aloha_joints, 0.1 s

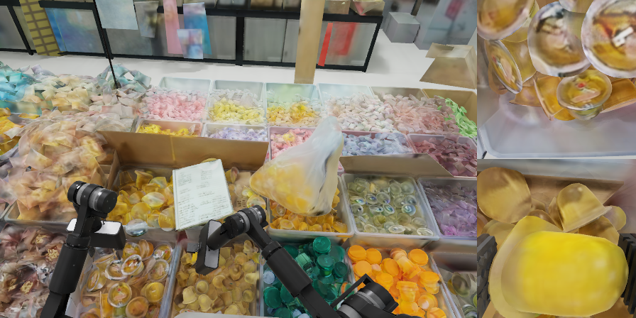R joints -53 112 57 -54 19 72 -54, 519 159 57, 16 42 -89, 98 -1 18, 53. L joints -111 -90 104 -109 -6 130 -15, 483 430 114, 0 1 -100, -3 -100 -1, 80. Camera -20 24 1006, 73 2 -68, 5 -100 3
[-1.930, -1.567, 1.807, -1.907, -0.099, 2.263, -0.261, 1.00, -0.922, 1.954, 0.988, -0.935, 0.323, 1.261, -0.948, 0.66]

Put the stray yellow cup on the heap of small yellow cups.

[-1.930, -1.567, 1.807, -1.907, -0.099, 2.263, -0.261, 1.00, -0.908, 1.946, 0.958, -0.899, 0.360, 1.233, -0.937, 0.57]
